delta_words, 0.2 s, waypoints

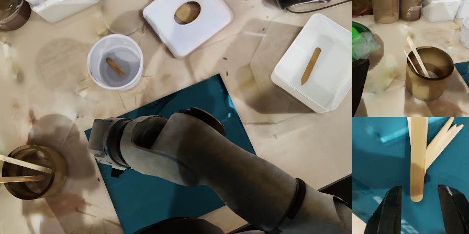R -124 831 30, 2 100 -1, -24 0 -97, 27. L -320 674 -124, -9 25 96, 99 -3 11, 82. Camera 856, -7 99 11, 100 7 0

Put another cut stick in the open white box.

R left 4 down 8 away 2 tipleft 1 close 3 L right 0 tipaway 0
